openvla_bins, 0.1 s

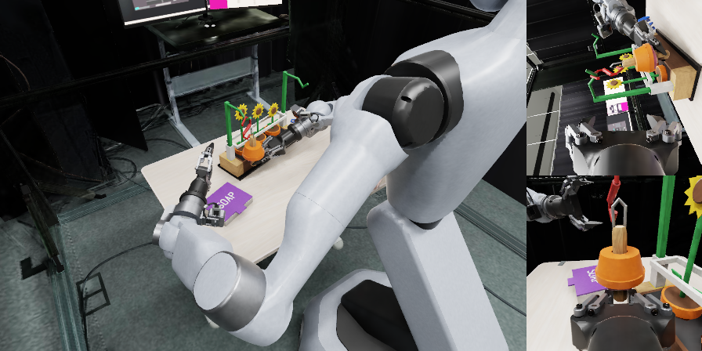R -35 -49 1154, -81 57 -12, -50 -58 64, 22. L -152 -60 974, 14 -69 71, -16 69 71, 89. Camera 825, -1 -74 -67

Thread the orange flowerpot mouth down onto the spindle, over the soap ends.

128 129 128 128 129 130 0 128 128 128 128 128 128 255
